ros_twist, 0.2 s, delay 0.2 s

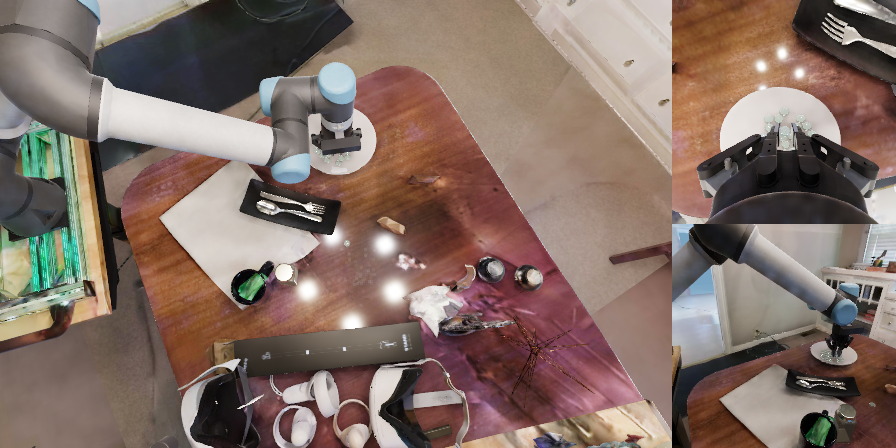R 775 -49 53, 0 0 -100, -99 15 0, 18. Camera 637 -489 948, 8 26 -96, 96 -29 0

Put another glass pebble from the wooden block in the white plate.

twist: {linear: {x: 0.000, y: 0.000, z: 0.000}, angular: {x: 0.00, y: 0.00, z: 0.00}}
gripper: {position: 0.003}
